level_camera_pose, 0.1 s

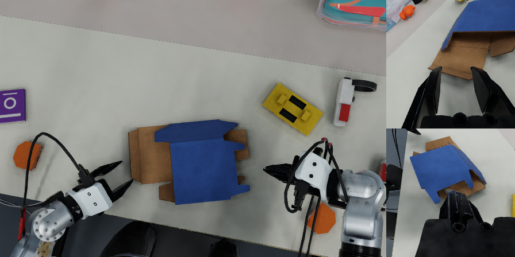R 143 794 122, -81 52 28, 34 2 94, 0. L -135 832 121, 69 41 59, 48 35 -80, 36. Camera 899, 0 97 25, 100 0 0
R536698281419552528534502594000 L466708280569541559548535420036

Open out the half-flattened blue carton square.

R535697280418551528533502594000 L471708276575545549536535413034
